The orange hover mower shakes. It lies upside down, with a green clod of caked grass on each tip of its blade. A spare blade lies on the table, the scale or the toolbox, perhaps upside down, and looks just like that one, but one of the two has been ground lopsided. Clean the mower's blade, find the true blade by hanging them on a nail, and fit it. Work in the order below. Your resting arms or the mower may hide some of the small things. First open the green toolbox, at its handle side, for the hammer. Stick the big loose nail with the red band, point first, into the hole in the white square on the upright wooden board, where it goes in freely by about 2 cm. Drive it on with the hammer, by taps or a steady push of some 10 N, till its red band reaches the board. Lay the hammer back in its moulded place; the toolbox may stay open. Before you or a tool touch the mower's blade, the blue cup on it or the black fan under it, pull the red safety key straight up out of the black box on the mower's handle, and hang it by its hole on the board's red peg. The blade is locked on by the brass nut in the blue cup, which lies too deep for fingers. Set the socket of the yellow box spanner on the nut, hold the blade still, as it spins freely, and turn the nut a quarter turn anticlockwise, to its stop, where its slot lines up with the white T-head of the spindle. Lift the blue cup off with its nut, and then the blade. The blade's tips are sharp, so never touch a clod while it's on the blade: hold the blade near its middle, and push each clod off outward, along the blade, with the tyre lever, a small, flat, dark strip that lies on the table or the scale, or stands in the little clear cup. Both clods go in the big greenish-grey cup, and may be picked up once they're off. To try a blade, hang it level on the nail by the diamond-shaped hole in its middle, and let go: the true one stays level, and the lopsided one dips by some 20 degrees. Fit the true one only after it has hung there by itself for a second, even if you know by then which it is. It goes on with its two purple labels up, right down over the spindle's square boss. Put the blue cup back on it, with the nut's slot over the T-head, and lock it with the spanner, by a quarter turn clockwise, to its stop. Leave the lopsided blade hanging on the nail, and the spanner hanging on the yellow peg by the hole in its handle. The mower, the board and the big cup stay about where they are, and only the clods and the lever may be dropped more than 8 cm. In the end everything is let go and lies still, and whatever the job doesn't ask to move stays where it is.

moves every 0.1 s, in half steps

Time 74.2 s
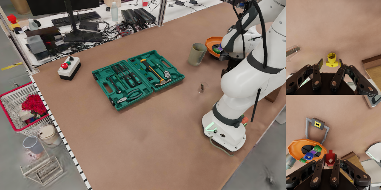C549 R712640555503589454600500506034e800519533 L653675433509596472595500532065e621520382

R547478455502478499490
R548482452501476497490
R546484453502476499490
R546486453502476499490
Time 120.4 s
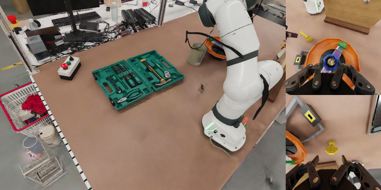C549 R724656561526588461583500556085e798524554 L671652524543588483463500407055e592560430

hold
hold
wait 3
L491500476
L482498451500496500490
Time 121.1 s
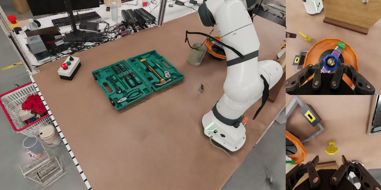C549 R724656561526588461583500556085e798524554 L670652521543588482464499407055e590558428

L473496433
L472496431502494499490
L477496434
R488492490505500502500 L478498436501496497490
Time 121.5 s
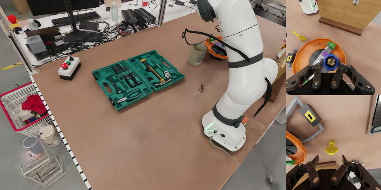C549 R724656561526588461583500556085e798524553 L664651507544588484467499406055e583548418

R475484479508500505500 L476496434501496497490
R468478471511500507500 L476496434502494499490
R463478465514500510488 L477500432
R456476461517500511488 L478506436500496500490
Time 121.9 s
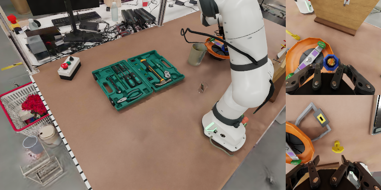C549 R716651555520593469583500556078e796521543 L659651493545588485469499405055e579540407

R452474456519500512491 L476510436499494498490
R473484474511502507500 L485506465
R474490476509502507494 L490516467
R462492472512500510494 L491530465502496499490
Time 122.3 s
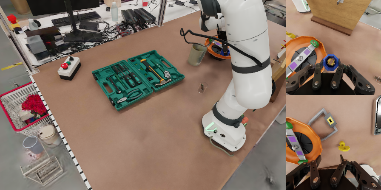C549 R708648549514597478583501555069e795520528 L655654484546588486472499404055e577537401

R445486454520500514500 L481544449502494499490
R470492464513500506500 L484526470
R471502474511500507500e500500494 L493528481
R459504477512502510500 L495542481500496500490
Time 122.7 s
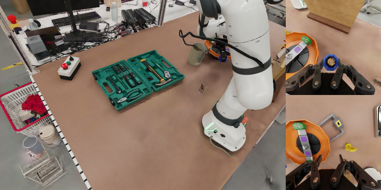C549 R699646541507599489583500556067e795520522 L652662476546588487474499403055e575537398

R443504455520500514500 L488564468
R470504466513500506500e497500527 L493542481
R473508480510502505495e494504598 L497534493502498499490
R482508498504502505495 L501518502
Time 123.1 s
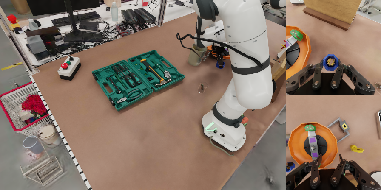C549 R691647535501600498583500555064e794520530 L651670472547587488477499403055e573539400

R465520470512500508500 L500538494
R455518466519500510500 L497548491502496499490
R467512468513500506500 L497540493
R472518483510500505500 L502526499
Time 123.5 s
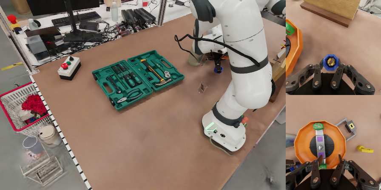C549 R684650528495600507583500555062e788523541 L650678469548587489479500402055e572542404

R467518491514500508500 L501516508
R463522465512500508500 L502520506
R472516476511502507500 L504518505
R478508498508502505500 L501514504
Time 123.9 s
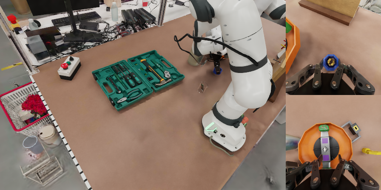C549 R678653524490598515583500555062e781526544 L650681470547587489478500402055e572544406

R485512489506500504500 L500512506
R488508490505500502500 L502510506
R485506495505500502500 L502510506
R487506494 L501508504
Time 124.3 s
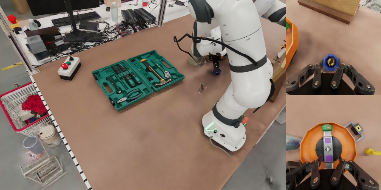C549 R675655522488598518583500555062e778528544 L650683470547587489478499402055e572545407

R490506495505500502500 L504508505
R491506493 L502508506
R491504493505500502500 L502508506
R493500498 L501506504
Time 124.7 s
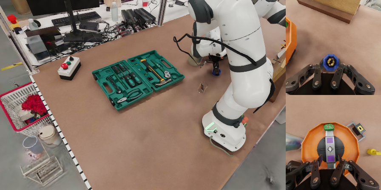C549 R673657520486597521583500555062e776529544 L650684470547587489478499402055e572546408

R497500503 L503504503
L503502503
L501502504
L501502504
L501500504
L502500506
L502500506
L503500503
L503502503
L503500503
L501500504
L501500504
L501500504
L501500504
L501500504
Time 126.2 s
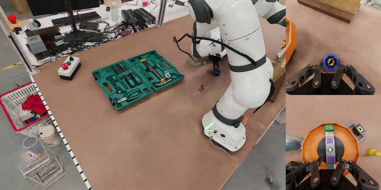C549 R673657520486597521583500555062e775529544 L650685470547588489478500402055e572546408

hold
hold
hold
hold
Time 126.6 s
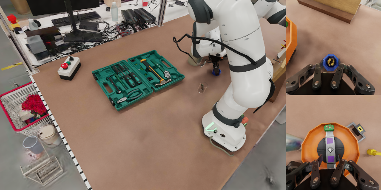C549 R673657520486597521583500555062e775530544 L650685470547587489478500402055e572546408

R498518501500498500500 L502500499500498500522
R495534504500494500500 L502500499500498500522
R491546503498494501500 L500502500500500500522
R489542504499494503500 L500502500500500500515
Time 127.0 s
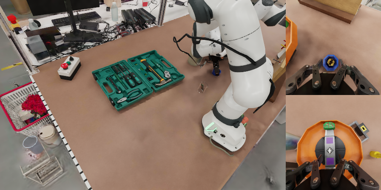C549 R673663521486597520581499559062e772532547 L650685470547587490479500402073e572545407

R492532501 L494474500500500500507
R497528497 L487446500
R497516499500500500460 L478426498
R496506500500500500460 L478426493497500503500
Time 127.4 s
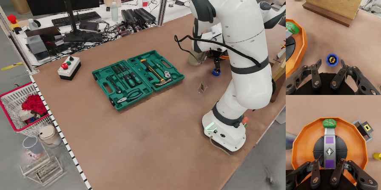C549 R672667521485597520580500559053e769535548 L648674471547588490480500402077e572540400

R496500500500500500460 L488444492
R499502498500500500460 L477458479492492514492
R500502500500500500460 L464466466488484524492
R500502500500500500460 L459468458486482531485
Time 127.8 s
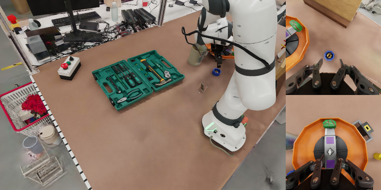C549 R672667521485597521580500560044e769534548 L642665467537592488488492401068e578531391

R500502500500500500460 L461474459488482530492
R500492500 L461480459487482528485
R500482500 L459482458485482529492
R500472500 L461480459485482529486
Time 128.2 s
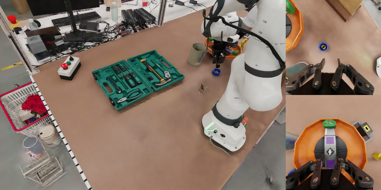C549 R672665521485597520580500560044e770534547 L634661459519597483505482402051e593522382

R500470500 L461480459487482528493
R499472498 L459484458488482530489
R500474500 L458486456490480531495
R500484500 L466492455490482531492
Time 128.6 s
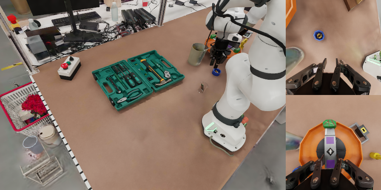C549 R672660521485597521580500560044e773531546 L626658451500597476523477405039e597520376

R500494500 L467496452492482531500
L465500451492482531500
L465502451495482532500
R496498500 L468506448497482531500
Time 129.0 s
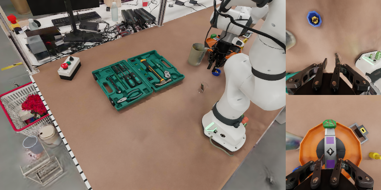C549 R672660521485597521580500560044e773531546 L619658442482594471541481411035e598519374

L468508450497484533500
L470508449497484533500
L471508455497484531500
L481506471497490520500
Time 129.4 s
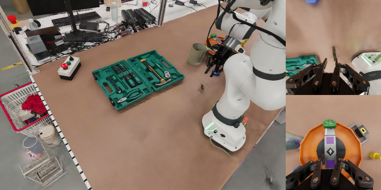C549 R672660521485597521580500560044e773531546 L613659432465588467554490417035e601518374

L485504476497492516500
L484502474499490515500
L483504472497492514500
L488506479498494511500
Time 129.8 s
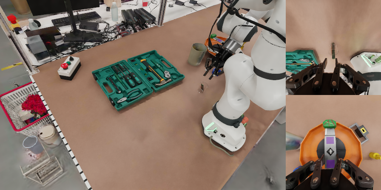C549 R672660521485597521580500560044e773531546 L610660428459584464560495420035e604518375

L491504486497496510500
L494502485497496510500
L494502483497496510500
L492502484498496507500
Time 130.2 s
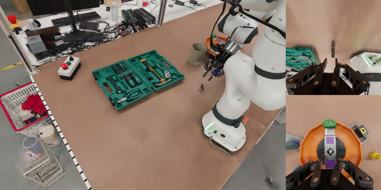C549 R672660521485597521580500560044e773531546 L609660426454581462563499422035e606518376

L492504484498494507500
L493502488498496505500
L495502493
L500500496
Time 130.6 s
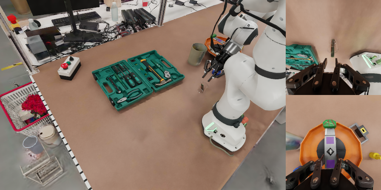C549 R672660521485597521580500560044e773531546 L608660424453579461564500423035e607518377

hold
hold
L500500496
L500500496
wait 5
R500484500 L493518494
R500470500 L489534489
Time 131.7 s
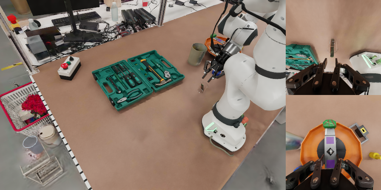C549 R671658521485597520580500560044e774531546 L607662423453579460564500423035e609518377

R503470501 L490532491
R504476500 L493520494502502499500
R504480500 L494512496
R501476504 L493516492
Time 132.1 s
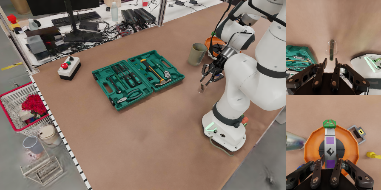C549 R671653521485597520580500560044e777529544 L605666421453579461564500423035e613518379

R503480501 L494512496
R504488499 L496508500
R503488501 L496508500
R501484504 L495508498
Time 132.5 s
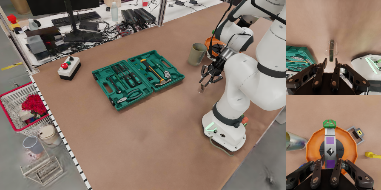C549 R671650521485597520580500560044e779527542 L605668421452579461564500423035e614519380

R503482501 L494510496
R503484501 L496510495
R501490504 L497506497
R501496502
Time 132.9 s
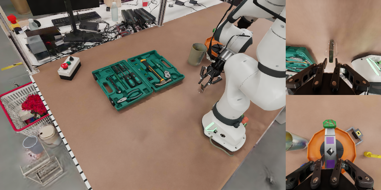C549 R672648521485597520580500560044e780526541 L604669420452579461564500423035e615519380

hold
hold
hold
hold
hold
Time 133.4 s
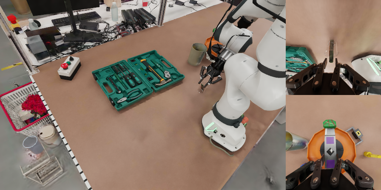C549 R672647521485597520580500560044e780526541 L604669420453579461564500423035e615519380

hold
hold
L500502500500500500465
L500502500500500500465
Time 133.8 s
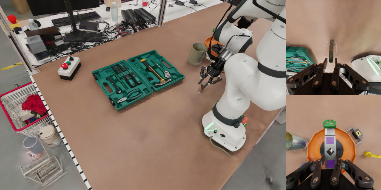C549 R672647521485597520580500560044e780526541 L604669420453579461564500423029e614519380

L500502500500500500467
L501500502500500500477
L501500502500500500485
L501500502500500500485
L501500502500500500485
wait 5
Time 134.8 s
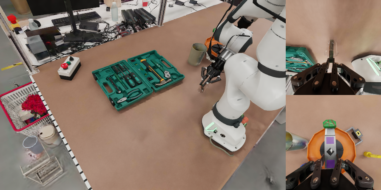C549 R672647521485597521580500560044e780526541 L604669420453579461564500423015e614519380

hold
L496484495
L493468492
L490454491
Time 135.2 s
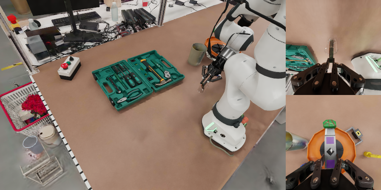C549 R672647521485597521580500560044e780526541 L604665420453579461564500423015e607519377

L488452492
L490444495
L495432498
L493436498
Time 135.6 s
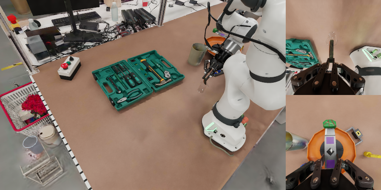C549 R672647521485597521580500560044e780526541 L602653419453579461564500423015e591520369

L493450498
L495476498
L498490501
hold
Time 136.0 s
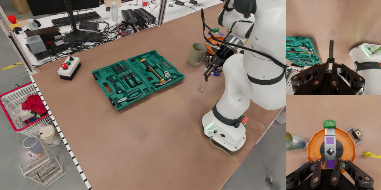C549 R672647521485597521580500560044e780527542 L602649419453579461564500423015e585522365

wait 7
R474500499497500503490 L496488523506506500490
R448500498494498507490 L492474548515510499490
R429502499494496507490 L491464563521512499490
R429506499493496505490 L488466560519512499490
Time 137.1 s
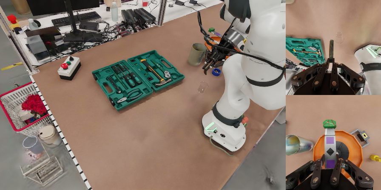C549 R661647521481597516579506561044e775530546 L600643429451583473558509419015e581523362

R430502496496496506490 L489470562519514499490
R429500499496496506490 L490472566519512499490
R430502501494496507490 L488474566519512499490
R429504499493496505490 L486476565519514499490
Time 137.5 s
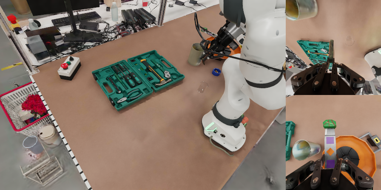C549 R647647521475596511577513562044e767537550 L598637443449585490550521416015e578525359

R457504499 L493486539513508500490
R458502496497496503490 L491490540513508500490
R447500496496496506490 L489488555515510501490
R425502500495496508490 L484482572520514501490
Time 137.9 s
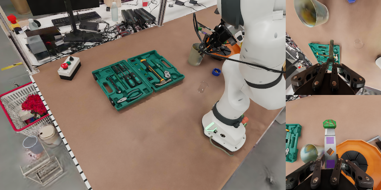C549 R637647520471596507575518563044e761543552 L596634454448585504544531415015e576525358

R453510500 L488490541511508500490
R456504497497496503490 L490494542513508500490
R447498496495496504490 L487492556515510501490
R425502498494496507490 L480488573520512503490
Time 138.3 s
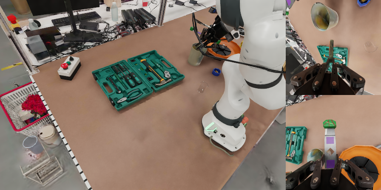C549 R626646520467594503573523564044e756549553 L593631465447583517538540417015e576526358

R454510498 L488496543511508502490
R458504496497496503490 L491498544511508502490
R447498496496496506490 L487494556515510501490
R425504500494496507490 L481490575520512501490
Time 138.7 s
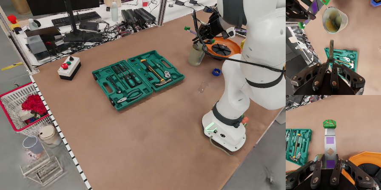C549 R615646520463593499571528565044e750556553 L590629476448580529531550419015e577525360

R454512498 L488496543511508502490
R458506496497496503490 L491496544513508501490
R450498497495496504490 L490494559518510502490
R429504499493496505490 L481492575520514503490
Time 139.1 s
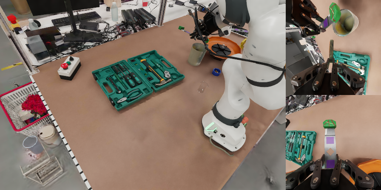C549 R604646519460592495568533566044e745565551 L587628487449575542524559423015e578524362

R456512497 L491498544511508502490
R469504492499498503490 L515508541513508501490
R471498496497498503490 L530516551518510504490
R466504500 L528518553519510506490
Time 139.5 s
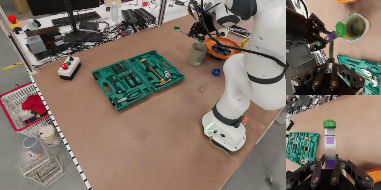C549 R597646519458590493566536566044e741572548 L589629497450568554517568429015e583523368

R480512499 L521522528512506504490
R496506495 L517526511506504500490
L514520493
R503504501 L520506486
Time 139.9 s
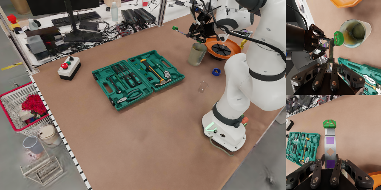C549 R595647519458590493566536566044e739575547 L594633498451565558515572432015e589521373

R502506499 L523498481
L518500478
L518500478
L517500483
